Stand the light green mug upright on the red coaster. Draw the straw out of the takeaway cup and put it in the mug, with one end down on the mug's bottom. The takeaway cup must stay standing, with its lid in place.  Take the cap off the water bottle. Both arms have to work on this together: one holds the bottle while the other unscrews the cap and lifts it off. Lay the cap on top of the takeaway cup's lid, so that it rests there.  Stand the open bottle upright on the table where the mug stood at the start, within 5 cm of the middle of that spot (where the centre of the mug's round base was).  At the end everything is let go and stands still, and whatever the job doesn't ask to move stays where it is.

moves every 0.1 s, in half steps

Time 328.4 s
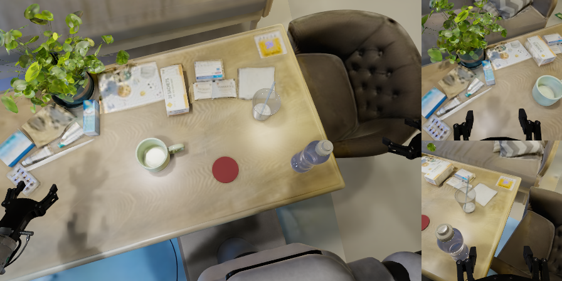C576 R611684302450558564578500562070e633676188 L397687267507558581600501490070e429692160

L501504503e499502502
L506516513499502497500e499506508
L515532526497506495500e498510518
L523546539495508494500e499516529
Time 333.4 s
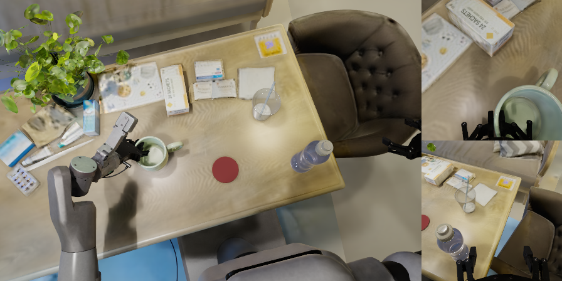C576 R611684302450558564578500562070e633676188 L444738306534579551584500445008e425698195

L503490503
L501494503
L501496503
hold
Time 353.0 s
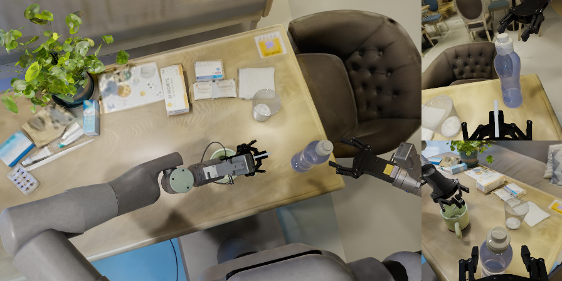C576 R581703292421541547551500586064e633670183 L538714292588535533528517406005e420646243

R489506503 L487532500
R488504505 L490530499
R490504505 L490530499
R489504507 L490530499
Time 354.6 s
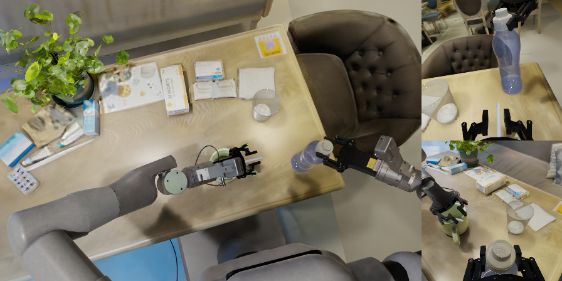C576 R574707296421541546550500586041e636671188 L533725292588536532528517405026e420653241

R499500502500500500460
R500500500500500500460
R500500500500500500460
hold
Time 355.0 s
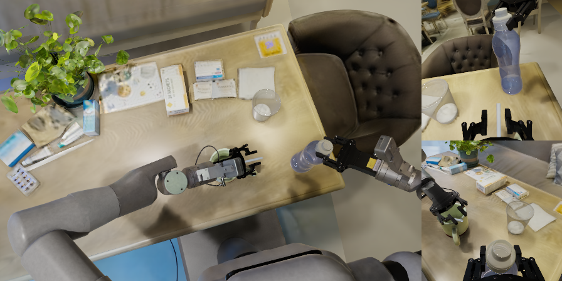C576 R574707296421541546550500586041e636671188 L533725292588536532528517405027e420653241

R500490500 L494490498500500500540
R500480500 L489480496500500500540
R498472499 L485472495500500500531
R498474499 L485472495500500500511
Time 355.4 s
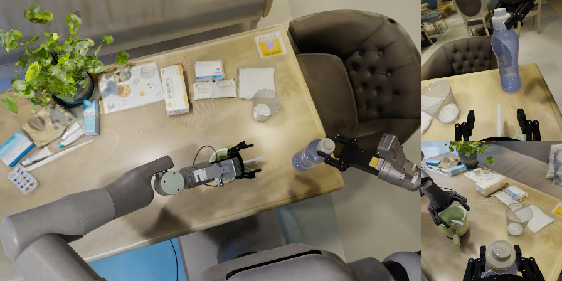C576 R574703297421541546551500586041e636671188 L532721291588535532528517405068e418651239

R498474499 L485474495
R499484497 L490484499
R499494497 L496494501
hold
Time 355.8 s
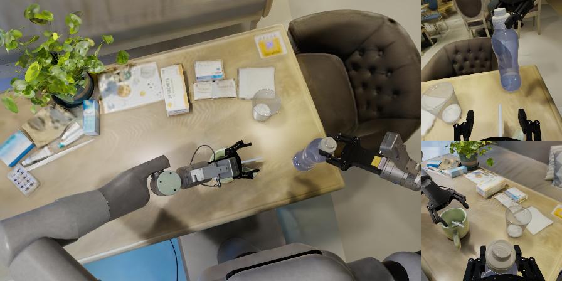C576 R574701297421541546551500586041e636671188 L530718291588535532528517405069e416649237

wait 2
L487500506499492497500e493506489
L457502528495470488500e477522466
L412510552492444479500e461540437
L368526552490428478500e454548414
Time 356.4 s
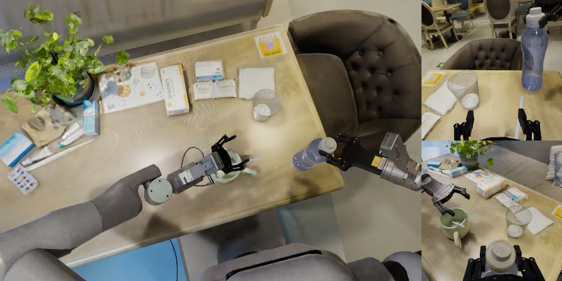C576 R574701297421541546550500586041e636671188 L517719299579528555554510417069e411653229

L341540539487422481500e457542404
L348544517488432486500e467530414
L395534500490456493500e481518441
L455518496494482498500e492508472
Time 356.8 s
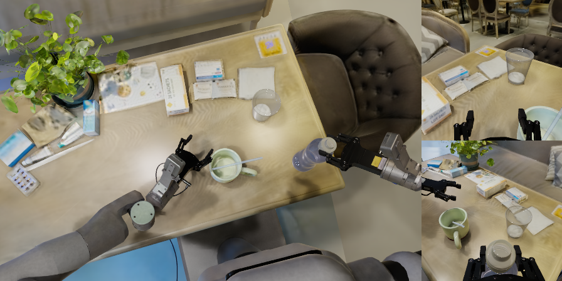C576 R574701296421541546550500586041e636671188 L492726303554528580583500444069e405659215

L492502499
hold
hold
hold
R494498505e502504507
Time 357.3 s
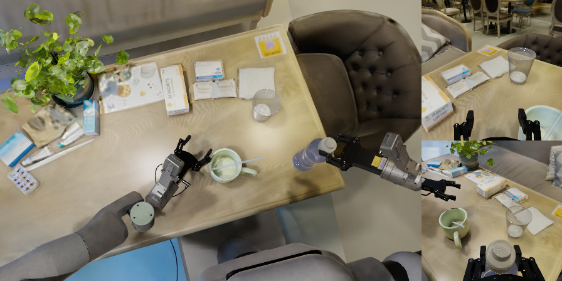C576 R574701297421541546550500586041e636671189 L491726303553528580583500445069e405659214

R475492513502496507490e506514521
R448484525505492512490e508528542
R426476535505488516490e510540562
R408466540507486519490e510546581
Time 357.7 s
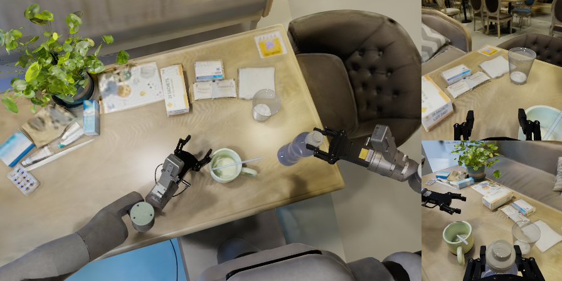C576 R562697301415532542545503589041e637676197 L491726303553528580583500445069e405659214

R395458540507482517490e509544597
R388456536506480513490e509538610
R389456532508480509490e509526618
R395460525509478505490e506512619
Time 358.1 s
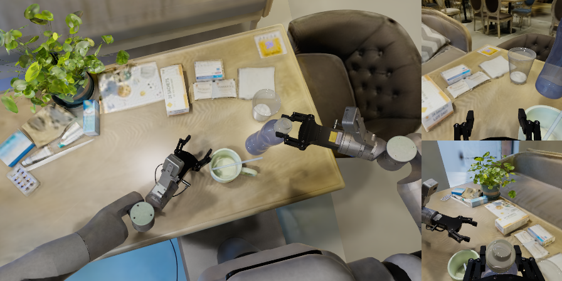C576 R541690307408523531533504594041e639682217 L491726303553528580583500445069e405659214

R407466521509480499490e505498617
R422474521507484492490e505486609
R438484518508488488490e503478595
R454490519508492488490e504472579
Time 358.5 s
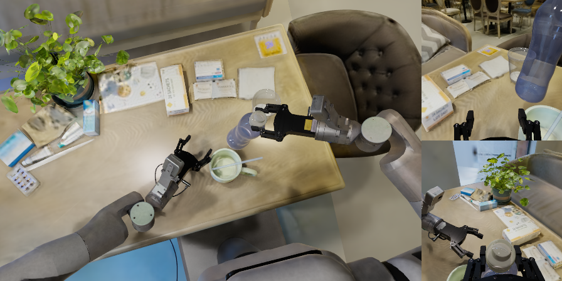C576 R526687310406527522523499597041e640680236 L491726303553528580583500445069e405659214

R469496517506494487490e503472564
R482498517506496489490e502476547
R491498514504498493490e502484528
R499500510e501492511
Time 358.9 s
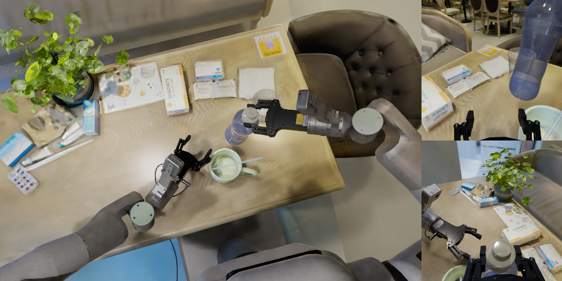C576 R522686312407531520520495598041e641676245 L491726303553528580583500445069e405659214

R502500507
R501502504
hold
hold
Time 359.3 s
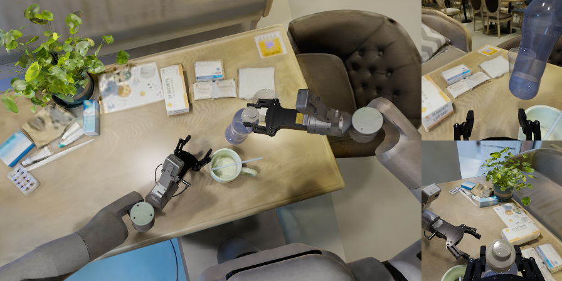C576 R522687312407532520520495598041e640676245 L491726303553528580583500445069e405659214

hold
R499500502e500500500
R490500505499504502490e497502503
R476498509498508506490e493504510
R464494507498510508490e488506517
R454492506498510508490e484508524
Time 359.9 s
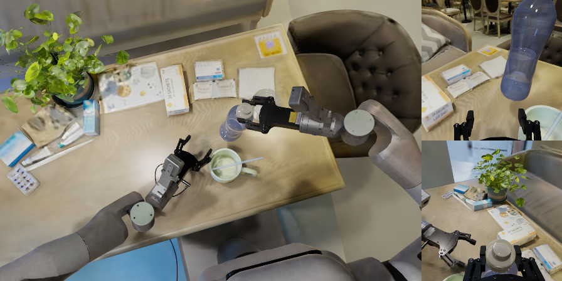C576 R517687315408530527527497596041e639677248 L491726303553528580583500445069e405659214

R448494506496512507490e482508530
R444498505496514507490e478508535
R442500503494514505490e477506539
R444504497495514503490e475502540
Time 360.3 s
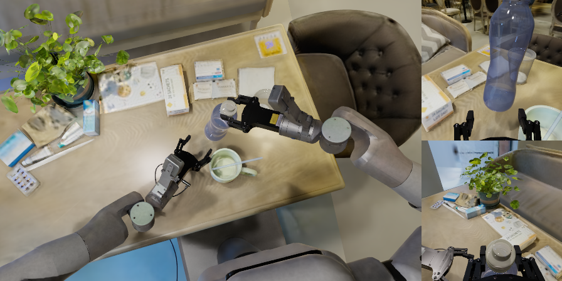C576 R508689317411529537539502592041e635678254 L491726303553528580583500445069e405659214

R449510496496514499490e474500542
R452516491495512496490e474498542
R460520487495512494490e474494542
R469520486499512491490e477492539
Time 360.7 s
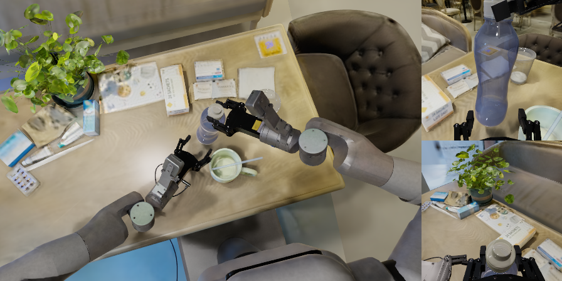C576 R500694317418534546550504587041e630677262 L491726303553528580583500445069e405659214

R475520486499510489490e478490535
R481520488499508491490e480490531
R487516489501506492490e483490526
R490512491501504492490e488492519
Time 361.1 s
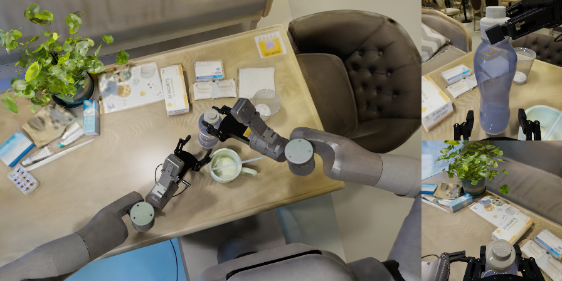C576 R498700315424540551556501583041e627676267 L491726303553528580583500445069e405659214

R492504491e492496512
R494498494e496498505
R497496497
R497496497
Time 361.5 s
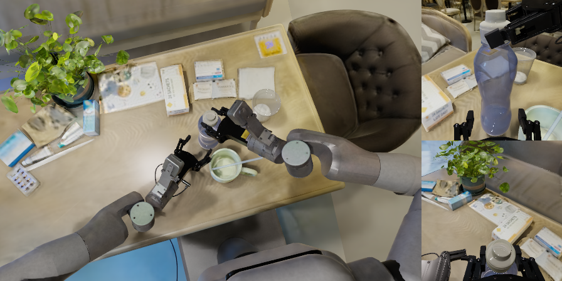C576 R497700315424541551556500583041e626675269 L491726303553528580583500445069e405659215

R499498497
R499498497
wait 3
L508504509
L513508519
L517510524
L517510524
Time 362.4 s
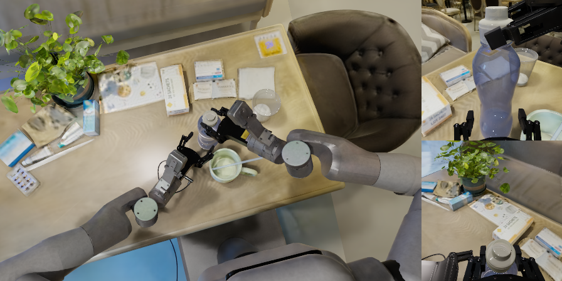C576 R497700314424541551556500583041e626675269 L494727306553528580584500445069e407660218

L514506517
L514506517
L514508521
L517510524
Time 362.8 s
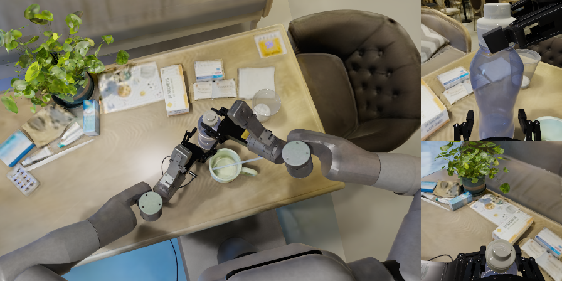C576 R497700314424541551556500583041e626675269 L496729310553528580583500445069e409662222

L519510525
L514508517
L511506512
L508506513
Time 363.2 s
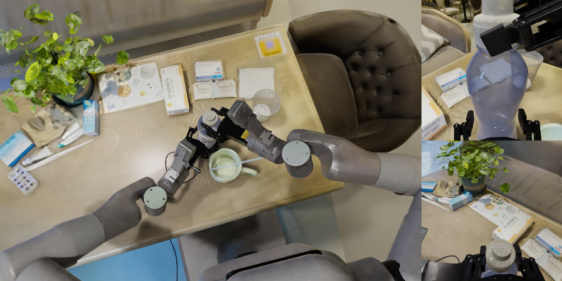C576 R497700314424541551556500583041e626675269 L498730313553528580583500445069e411664225

L508502509501500498460
L505502504500500500460
L502502501500500500460
L501500503500500500460
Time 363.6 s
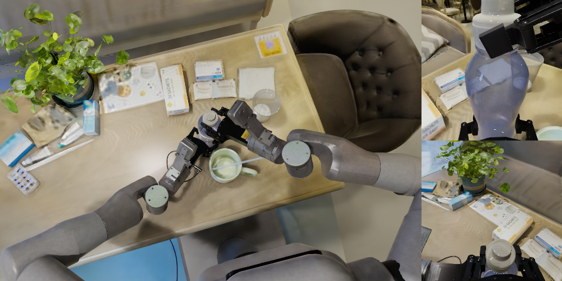C576 R497700314424541551556500583041e626675269 L499730314553528580584500445050e412664226

L501500503500500500460
L501500503500500500460
R499500497500484500490 L502500501500518500490
R497500497500466500490 L500500500500534500490
